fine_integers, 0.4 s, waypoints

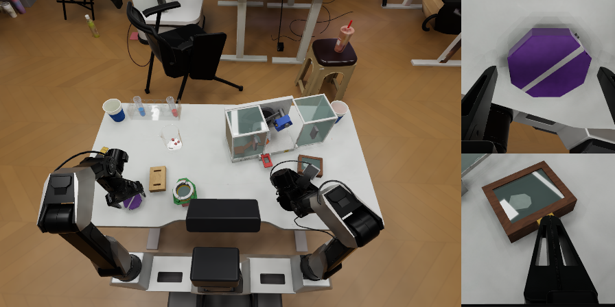R 300 -327 71, 69 -60 -40, -65 -76 -1, 0. L 217 333 27, -1 -2 -100, 47 -88 1, 87. Camera -93 -26 896, 51 -1 -86, 0 -100 1
29979,-32676,7087,22061,-8282,14447,0,21708,33343,2721,30321,7530,-150,8685

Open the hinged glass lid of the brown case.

30082,-32714,4600,22158,-8260,14492,0,22390,33995,6010,30381,7800,-170,8704
